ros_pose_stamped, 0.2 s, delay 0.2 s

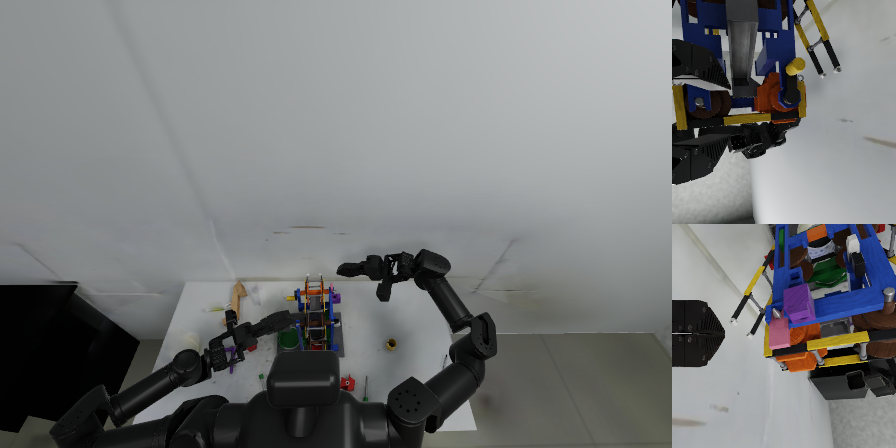R 508 -108 296, 25 83 -50, 17 48 86, 0. L 331 76 283, 39 -92 5, -8 2 100, 52. Camera -91 -56 1232, 67 -3 -74, -2 -100 2
right_pose: {position: {x: 0.5083, y: -0.1081, z: 0.2962}, orientation: {x: 0.137, y: 0.856, z: 0.493, w: 0.067}}
right_gripper: {position: 0.0000}
left_pose: {position: {x: 0.3306, y: 0.0763, z: 0.2826}, orientation: {x: 0.679, y: 0.114, z: 0.167, w: 0.706}}
left_gripper: {position: 0.0518}

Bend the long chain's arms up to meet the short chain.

right_pose: {position: {x: 0.5317, y: -0.0871, z: 0.2418}, orientation: {x: 0.174, y: 0.822, z: 0.538, w: 0.070}}
left_pose: {position: {x: 0.2933, y: 0.0848, z: 0.2467}, orientation: {x: 0.688, y: 0.031, z: 0.174, w: 0.704}}
left_gripper: {position: 0.0523}
